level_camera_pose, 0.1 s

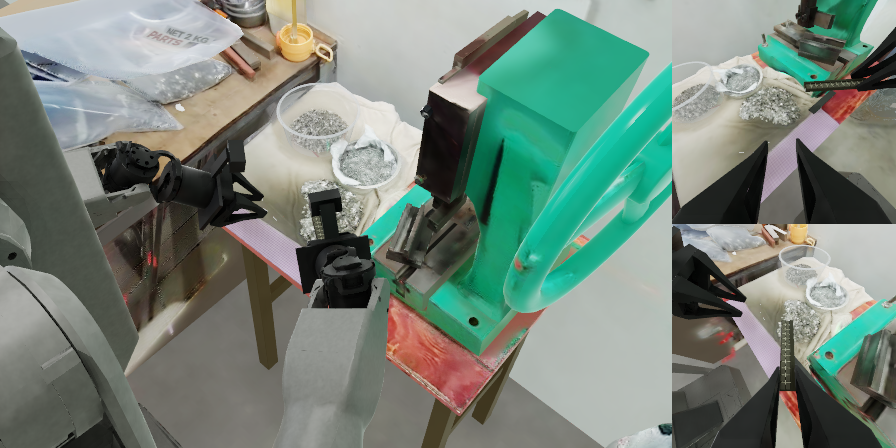R -4 899 633, -16 64 75, 97 -2 23, 18. L -114 915 730, 81 56 16, 18 2 -98, 33. Camera 1004, 1 80 60, 100 -1 0
R499725408484564575597498523018 L472729432581556516518502402033

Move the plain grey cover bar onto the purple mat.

R499722403490564576599500513000 L478729429581558508507503400033
